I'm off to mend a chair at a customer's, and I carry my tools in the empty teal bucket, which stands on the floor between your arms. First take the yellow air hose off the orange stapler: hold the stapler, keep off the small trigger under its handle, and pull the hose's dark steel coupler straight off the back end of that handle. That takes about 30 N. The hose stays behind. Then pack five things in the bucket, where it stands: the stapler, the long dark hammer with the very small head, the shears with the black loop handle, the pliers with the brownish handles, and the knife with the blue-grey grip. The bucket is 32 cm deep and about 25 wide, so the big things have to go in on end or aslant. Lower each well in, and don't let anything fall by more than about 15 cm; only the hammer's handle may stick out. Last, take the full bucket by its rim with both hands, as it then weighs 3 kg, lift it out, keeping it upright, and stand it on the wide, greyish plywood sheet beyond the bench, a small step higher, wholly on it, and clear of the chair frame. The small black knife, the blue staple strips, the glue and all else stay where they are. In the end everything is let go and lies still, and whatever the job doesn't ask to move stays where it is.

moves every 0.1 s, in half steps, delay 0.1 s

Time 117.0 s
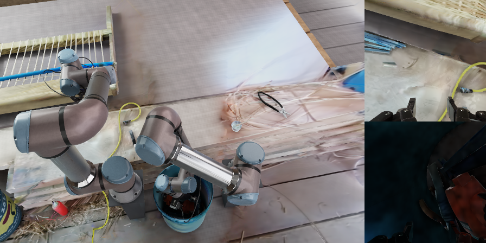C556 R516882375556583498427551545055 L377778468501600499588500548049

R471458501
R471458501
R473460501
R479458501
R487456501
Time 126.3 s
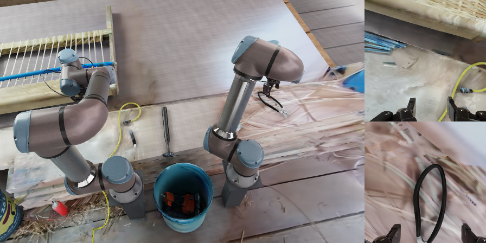C556 R627811511522595478570500572087 L377778468501600499588500548049

hold
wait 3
R498510501495502495500
R495522503492502490500
R495534505489502485500
R492542506489502481500
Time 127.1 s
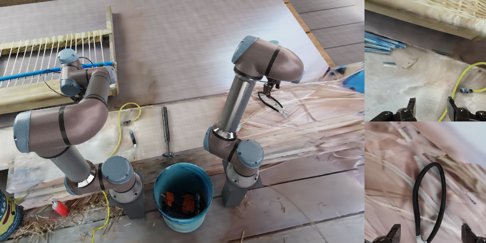C556 R627812511524594477570500571087 L377778468501600499588500548049

R494536507492500483500
R494538507490500483500
R494538507490500483500
R494542507489500481500
R494546507489500481500
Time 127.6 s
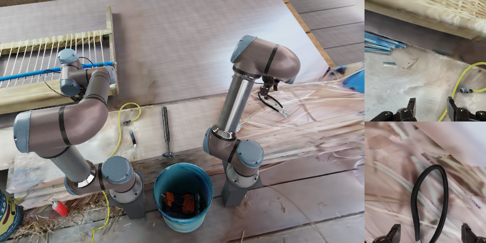C556 R626818512532591472570497571087 L377778468501600499588500548049

R494536507490500483500
R497538505493500488500
R497540503496500493500
R497538503
R500540502
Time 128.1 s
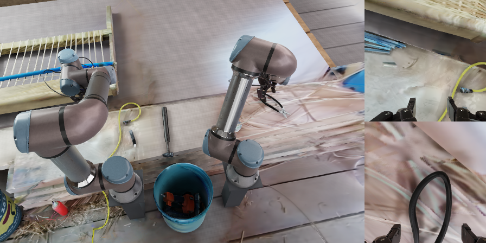C556 R626824512539586468570495571087 L377778468501600499588500548049

R500540502
R500534502
R500530502
R498522501500500500460
R498514500500500500460
